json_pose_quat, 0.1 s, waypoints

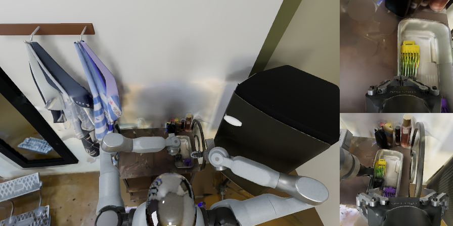R 410 -212 228, 53 10 -84, 18 -98 -1, 102. L 506 -72 36, 29 -11 -95, 4 -99 13, 3. Camera -112 21 1235, 65 -4 -76, -3 -100 3
{"right": {"position": [0.410, -0.212, 0.228], "rotation": [0.030, -0.956, -0.084, -0.280], "gripper": 0.102}, "left": {"position": [0.506, -0.072, 0.036], "rotation": [0.063, 0.987, 0.030, 0.147], "gripper": 0.003}}

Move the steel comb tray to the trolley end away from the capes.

{"left": {"position": [0.505, -0.071, 0.031], "rotation": [0.064, 0.987, 0.034, 0.143], "gripper": 0.000}}
